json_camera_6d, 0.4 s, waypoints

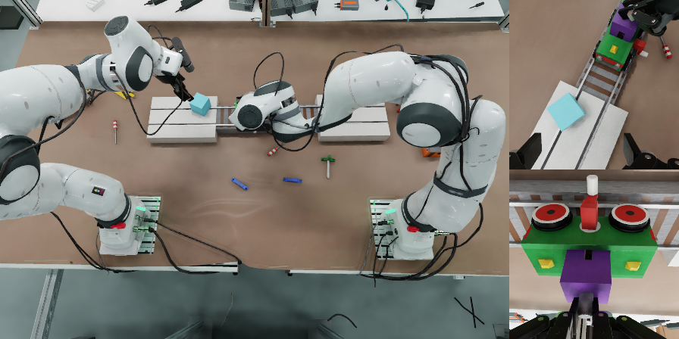R 2 -281 1150, 4 -39 92, -100 1 5, 17. L -240 -283 1072, 30 22 93, 42 84 -34, 87. Camera 1157, -2 -36 -93
{"right": {"position": [0.002, -0.281, 1.150], "rotation": [0.035, 0.919, 0.392, -0.998, 0.015, 0.054], "gripper": 0.017}, "left": {"position": [-0.240, -0.283, 1.072], "rotation": [0.854, -0.495, -0.161, 0.425, 0.841, -0.335], "gripper": 0.087}}

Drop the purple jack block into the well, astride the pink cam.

{"right": {"position": [0.002, -0.276, 1.162], "rotation": [0.039, 0.916, 0.400, -0.998, 0.019, 0.053], "gripper": 0.000}, "left": {"position": [-0.240, -0.283, 1.072], "rotation": [0.853, -0.496, -0.162, 0.425, 0.841, -0.336], "gripper": 0.087}}
